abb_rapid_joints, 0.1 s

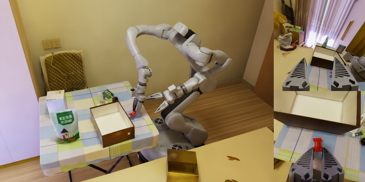R joints 51 -10 -127 -114 163 8 -54, 396 60 61, 24 5 -97, 22 -98 0, 38. L joints 126 -16 -8 -165 -16 24 -14, 345 247 237, 94 -3 -34, 8 -95 30, 119. Camera 910 1480 1286, -29 -77 -56, -94 35 0
T_ROB_R: MoveAbsJ [50.6,-10.0,-126.9,-113.9,163.5,7.7,-54.5], vmax, fine, tool0;
T_ROB_R: g_MoveTo 38.2;
T_ROB_L: MoveAbsJ [125.7,-16.4,-7.7,-165.5,-15.5,23.5,-13.6], vmax, fine, tool0;
T_ROB_L: g_MoveTo 119.1;

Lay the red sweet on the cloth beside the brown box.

T_ROB_R: MoveAbsJ [49.4,-7.1,-126.3,-110.0,163.3,4.8,-54.1], vmax, fine, tool0;
T_ROB_R: g_MoveTo 34.0;
